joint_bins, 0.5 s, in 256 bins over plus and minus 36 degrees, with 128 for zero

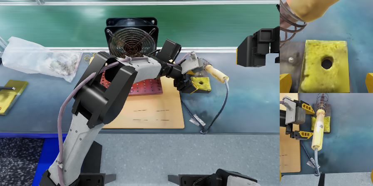R joints -13 77 98 -83 -5 -10, 275 -280 311, 48 -3 -87, -4 -100 1, 94. L joints -37 142 103 -4 50 32, 396 -224 48, -8 -89 -45, -100 6 5, 77. Camera 51 -1 553, 48 2 -88, 1 -100 -1

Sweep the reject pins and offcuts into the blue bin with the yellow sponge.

128 128 128 128 128 128 255 135 118 121 120 134 135 212
